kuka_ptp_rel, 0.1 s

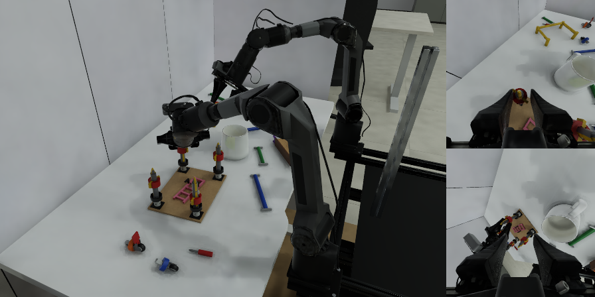R joints 30 100 -84 26 49 57, 364 -28 189, 29 55 -78, -56 -57 -61, 49. L joints -12 104 -70 -55 37 84, 423 113 109, 40 -59 -70, -82 -57 1, 34. Camera -31 842 643, 34 -77 -55, -91 -41 0

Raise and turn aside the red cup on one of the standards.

R: GRIP(49.9)
L: PTP_REL {A1 0.05, A2 -0.03, A3 0.07, A4 -0.06, A5 0.03, A6 0.11}
L: GRIP(35.0)
